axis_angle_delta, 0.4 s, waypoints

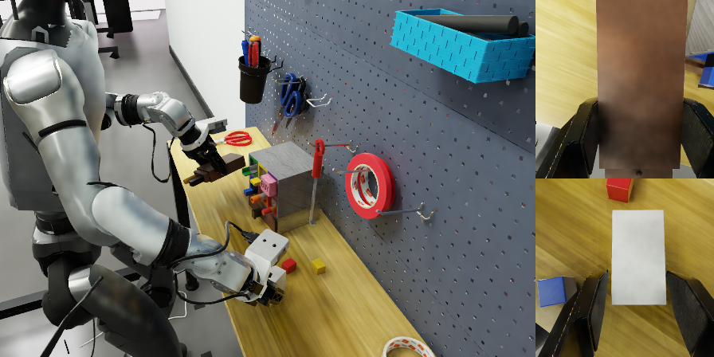R 289 -205 24, 47 40 -78, 64 -77 -1, 43. L 243 123 90, 47 2 -88, 49 -84 24, 51. Camera 162 -711 605, 20 81 -55, 97 -24 0

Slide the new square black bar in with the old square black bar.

right position: -2.7 -0.7 4.6; rotation: 0.99 0.05 -0.14 3.2; gripper: 4.4
left position: 0.0 0.0 0.0; gripper: 3.9
